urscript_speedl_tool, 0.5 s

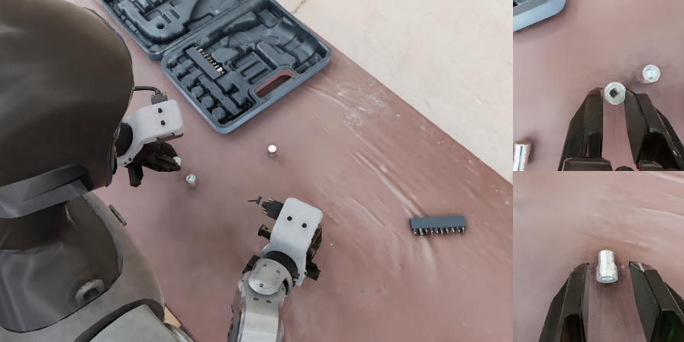R 73 688 259, 41 54 74, 88 -1 -48, 27. L -128 677 360, 55 83 13, 25 -1 -97, 15. Camera 710, 0 89 45, 100 0 0

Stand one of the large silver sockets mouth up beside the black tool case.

speedl(in_tool([-0.010, -0.001, 0.020, 0.00, 0.00, 0.00]), a=5) # right
rq_move(168) # right
speedl(in_tool([-0.006, 0.001, 0.010, 0.00, 0.00, 0.00]), a=5) # left
rq_move(255) # left
